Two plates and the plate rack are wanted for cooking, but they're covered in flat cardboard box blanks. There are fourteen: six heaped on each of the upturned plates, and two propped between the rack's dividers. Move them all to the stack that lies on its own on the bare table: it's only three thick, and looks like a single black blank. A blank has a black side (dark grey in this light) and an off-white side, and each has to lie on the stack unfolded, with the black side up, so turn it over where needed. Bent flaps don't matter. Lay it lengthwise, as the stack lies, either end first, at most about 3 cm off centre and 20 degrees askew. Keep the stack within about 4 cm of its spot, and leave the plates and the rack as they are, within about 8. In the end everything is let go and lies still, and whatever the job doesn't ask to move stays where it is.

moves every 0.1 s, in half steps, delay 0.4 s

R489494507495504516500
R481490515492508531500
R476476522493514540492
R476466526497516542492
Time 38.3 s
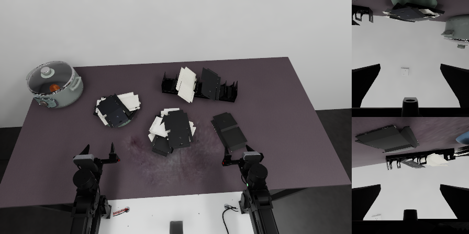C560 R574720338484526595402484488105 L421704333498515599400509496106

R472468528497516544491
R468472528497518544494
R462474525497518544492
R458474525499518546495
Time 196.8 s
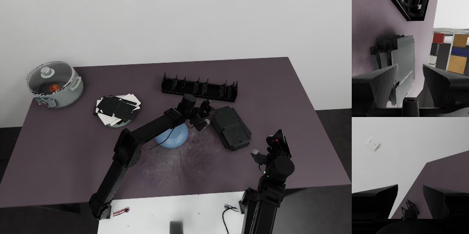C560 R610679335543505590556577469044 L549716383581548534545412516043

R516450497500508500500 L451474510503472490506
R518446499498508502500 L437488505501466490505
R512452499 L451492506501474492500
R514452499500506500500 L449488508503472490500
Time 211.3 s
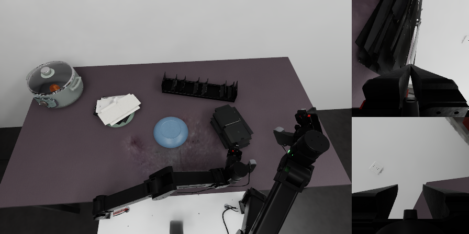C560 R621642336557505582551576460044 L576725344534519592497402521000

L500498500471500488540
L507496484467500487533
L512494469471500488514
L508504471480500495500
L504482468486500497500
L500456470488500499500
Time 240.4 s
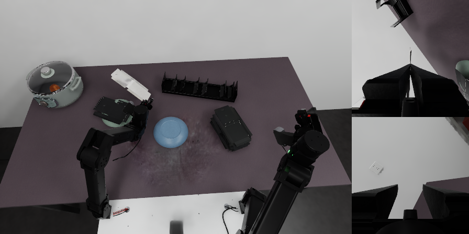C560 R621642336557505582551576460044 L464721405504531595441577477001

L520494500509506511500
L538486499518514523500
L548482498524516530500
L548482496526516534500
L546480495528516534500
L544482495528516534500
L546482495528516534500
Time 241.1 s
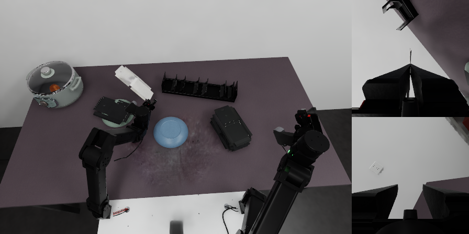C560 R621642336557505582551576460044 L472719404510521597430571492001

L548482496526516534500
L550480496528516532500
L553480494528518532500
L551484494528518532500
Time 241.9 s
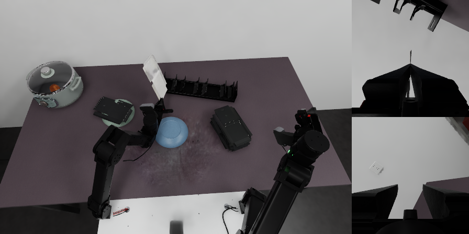C560 R621642336557505582551576460044 L489714402526497596410536526001

L553490494526518532500
L553492492526518532500
L551494492526516534500
L553496492526516534500
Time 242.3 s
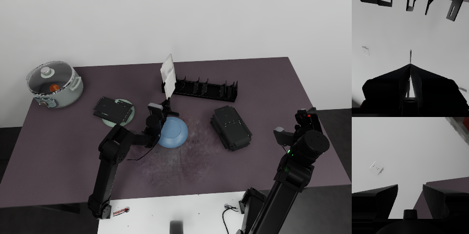C560 R621642336557505582551576460044 L498711402539487591409511540001

L555496492526518534500
L553500492526518534500
L553504494524518534500
L553508494524518534500
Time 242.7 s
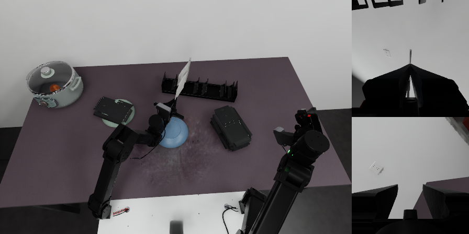C560 R621642336557505582551576460044 L508709400551482584414485549001

L555508492524518534500
L555510492524518534500
L555510492522518534500
L553512494521516536500
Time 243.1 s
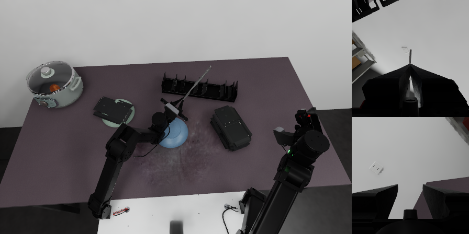C560 R621642336557505582551576460044 L517708399565480574426459553001

L553514494521516536500
L553516494521518536500
L553518494521518536500
L553518494521516536500
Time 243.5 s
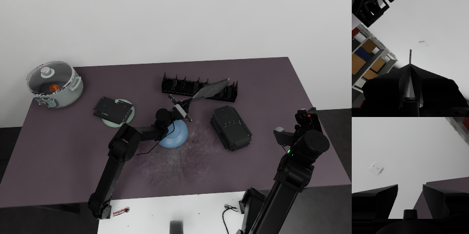C560 R621642336557505582551576460044 L527707398577483562443436552001

L553520492522516534500
L553522492521518536500
L551524494521518536500
L551522494521518536500
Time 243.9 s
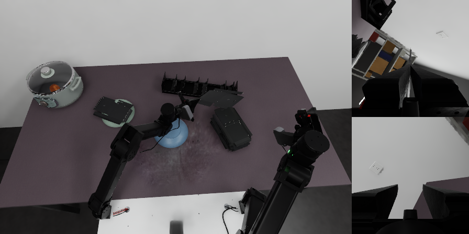C560 R621642336557505582551576460044 L537707397585491551464418544001

L551524492521518536500
L551526490521518536500
L551528490519518536500
L545542487519518536500
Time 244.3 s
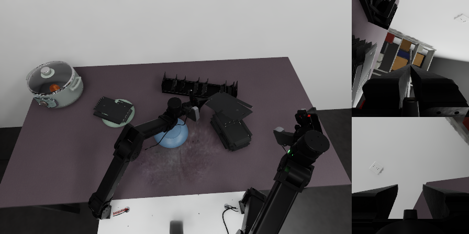C560 R621642336557505582551576460044 L548707397592502540490405530001

L537552483518518533500
L521548486508512525500
L505546490501506514500
L496538496
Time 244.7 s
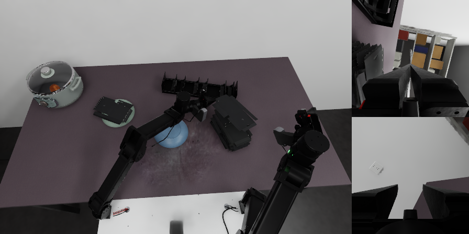C560 R621642336557505582551576460044 L556708395594514532509402515001

L496536496
L496530498
L496524498
L496522498
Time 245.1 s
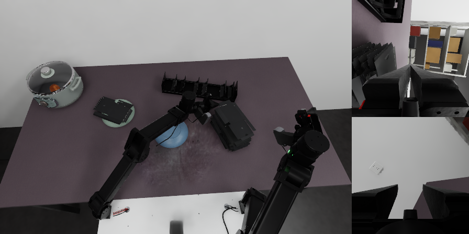C560 R621642336557505582551576460044 L559715393593522528521403509001

L496524498
L496522498
L496520498
L498516498
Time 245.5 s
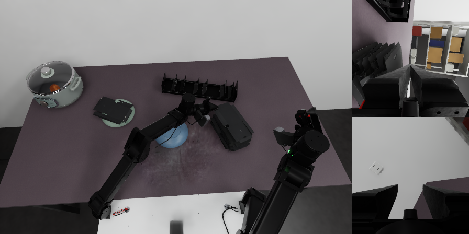C560 R621642336557505582551576460044 L558719393593523528521403509001

L500510500
L500508500
L500508500
L498508500
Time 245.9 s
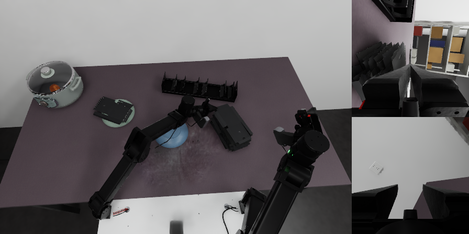C560 R621642336557505582551576460044 L558721392593522528521403509001

L498508500
L498506500
L500506498
hold
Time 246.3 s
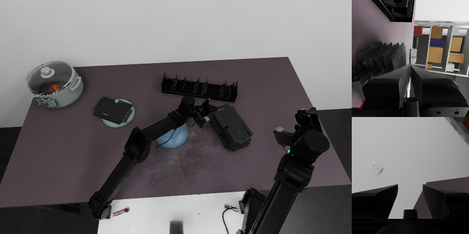C560 R621642336557505582551576460044 L558722392593522528521403509001

hold
hold
L502502500497502508521
L502504502497502516521
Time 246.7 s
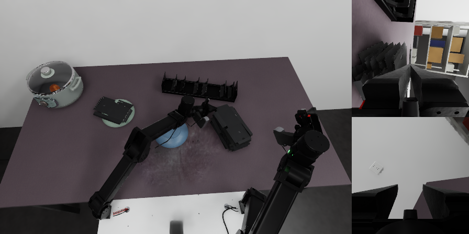C560 R621642336557505582551576460044 L558722392593523527521403510001

L500502500496502522535
L496502500496500522523
L478504494494500526512
L465506489494500528500
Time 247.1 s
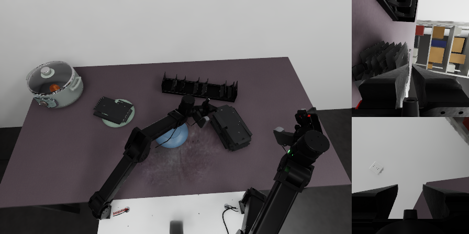C560 R621642336557505582551576460044 L558722393593527526524404512018

L473500492497500520500
L474462498501500512500
L470438496501500510500
L478448496502500506500
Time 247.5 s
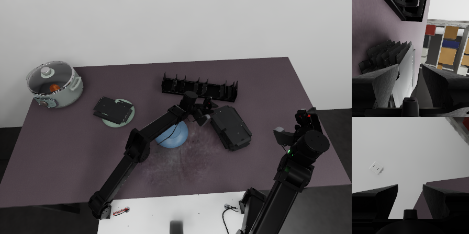C560 R621642336557505582551576460044 L555724391588542523539409516041

L490468501
L496496500
L498504500
hold
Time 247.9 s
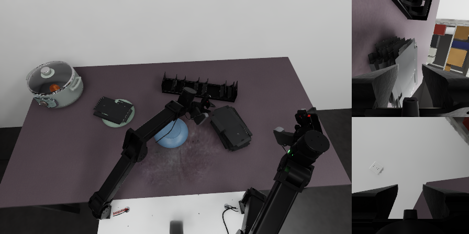C560 R621642336557505582551576460044 L551715390585547523544412517041

hold
hold
L472504502504488504512
L446510500504478506512
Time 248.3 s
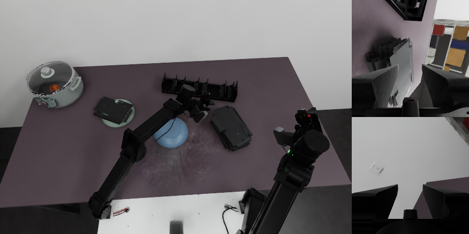C560 R621642336557505582551576460044 L550715390585547523544412517041

L432502501506474504514
L425494504508472503508
L436496503506476502500
L438500499506476502500
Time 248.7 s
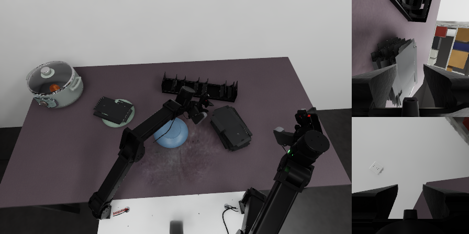C560 R621642336557505582551576460044 L545718389581552527548414520051

L432504497506474502500
L428504497506472504500
L448496502506480500500
L448496502506480500500
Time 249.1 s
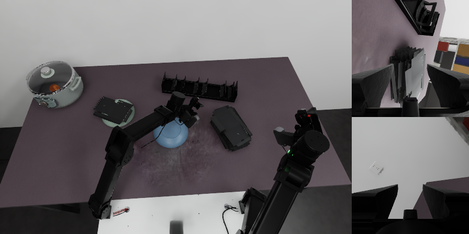C560 R621642336557505582551576460044 L532720388574554541548416524059

L438502497506478502500
L426504496506474504500
L448498500504480502500
L448496500504480502500
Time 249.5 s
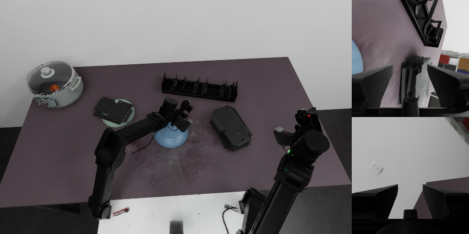C560 R621642336557505582551576460044 L520722387566555552547417529059

L436502497506476502500
L422506496506472504500
L446500500506480502500
L448496500506480500500
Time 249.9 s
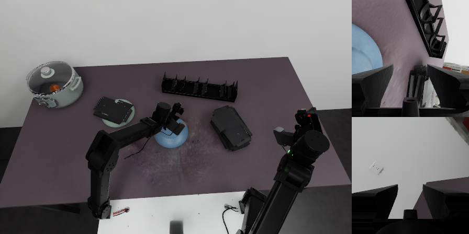C560 R621642336557505582551576460044 L507724385554557562546418534059

L438500497506476502500
L422504496506472504500
L446500498506480502500
L446498498506480502500
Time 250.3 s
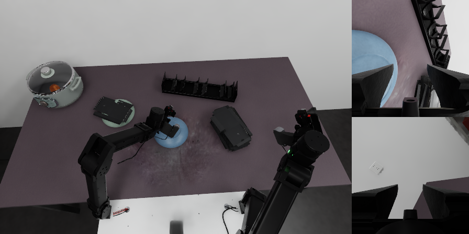C560 R621642336557505582551576460044 L497726384545557569545419538059

L436500495506476502500
L422504496506472504500
L446498500506480502500
L448498498506480500500
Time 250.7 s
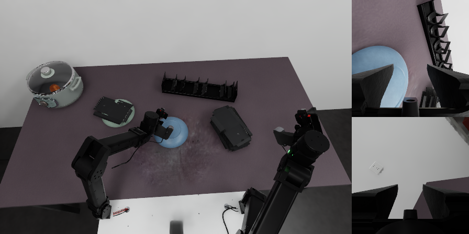C560 R621642336557505582551576460044 L485728382532558575543420543059

L438500495508478503500
L422504494508472505500
L444498498506480502500
L446498498506480500500
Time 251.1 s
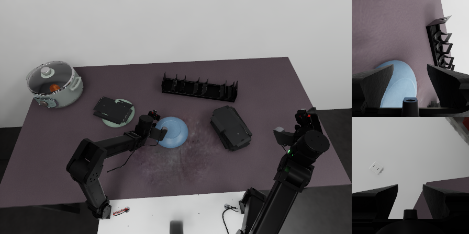C560 R621642336557505582551576460044 L473730381520557579540421547059

L436500495508476503500
L422504492508472505500
L444498496508480503500
L446496496508480503500
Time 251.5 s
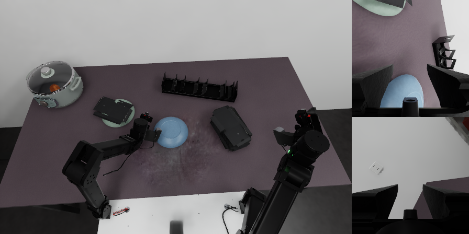C560 R621642336557505582551576460044 L461732380506556582536422551059

L438500495508478503500
L426504492508474505500
L444498496506480502500
L456496497506482502500
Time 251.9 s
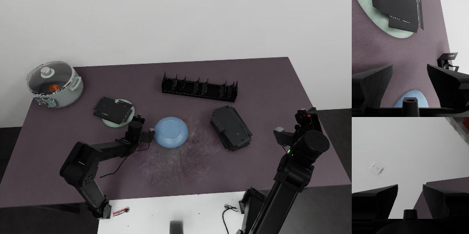C560 R621642336557505582551576460044 L449734378492555583532422554059

L458498495506484502500
L460500495506486502500
L466498495506488500500
L474494498506490500500
